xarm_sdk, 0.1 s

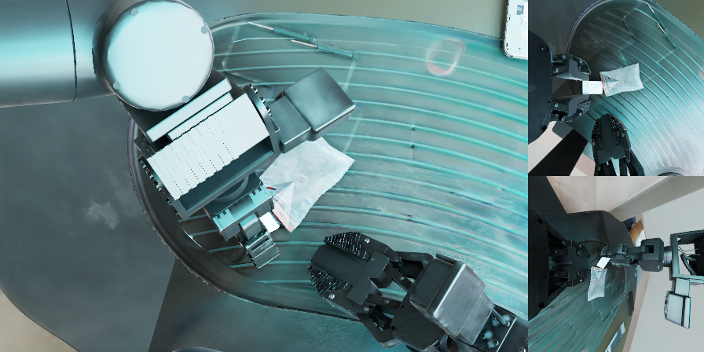R 266 -48 43, 47 71 -53, 84 -55 0, 0. L 303 40 38, -8 -7 -99, -83 -55 10, 32. Camera 147 3 838, 26 2 -97, -1 -100 -2
right.set_servo_cartesian([265.7, -48.2, 43.5, 179.5, -57.9, 57.1])
right.set_gripper_position(0)
left.set_servo_cartesian([303.0, 40.2, 37.5, 174.0, -0.7, -56.0])
left.set_gripper_position(332)

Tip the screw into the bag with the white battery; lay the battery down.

right.set_servo_cartesian([265.7, -48.2, 43.4, 179.5, -57.9, 57.1])
left.set_servo_cartesian([301.8, 42.4, 37.7, 174.0, -1.3, -56.0])
left.set_gripper_position(221)
